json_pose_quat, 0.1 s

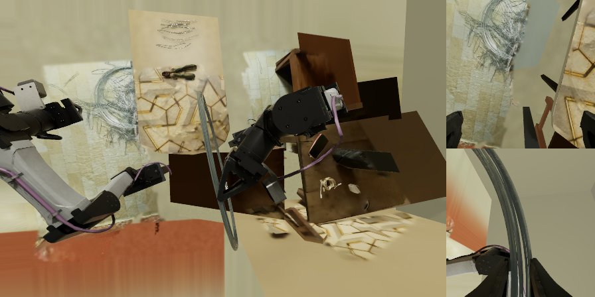R -94 -22 549, -55 82 -14, -3 15 99, 16. L 275 351 297, 43 -2 -90, -1 -100 2, 90. Camera -9 -9 875, -1 -14 -99, -36 -92 13
{"right": {"position": [-0.094, -0.022, 0.549], "rotation": [0.207, 0.200, -0.728, -0.622], "gripper": 0.016}, "left": {"position": [0.275, 0.351, 0.297], "rotation": [0.012, 0.975, -0.005, 0.220], "gripper": 0.090}}

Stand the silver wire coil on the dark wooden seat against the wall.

{"right": {"position": [-0.135, -0.021, 0.555], "rotation": [0.272, 0.262, -0.669, -0.640], "gripper": 0.000}}
